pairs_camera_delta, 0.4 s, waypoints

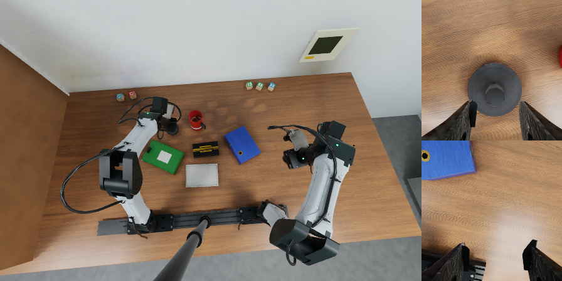R 318 65 700, -5 14 99, 96 -27 9, 57. L -208 -77 904, 5 0 100, 99 11 -5, 44. Camera 896, -1 -34 -94

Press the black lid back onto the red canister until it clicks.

R: position x=+0 y=-1 z=+0 rotation rx=+0.0 ry=-0.3 rz=-0.5 grip=-1 | L: position x=+0 y=+9 z=+24 rotation rx=-0.6 ry=-0.1 rz=-0.4 grip=+1
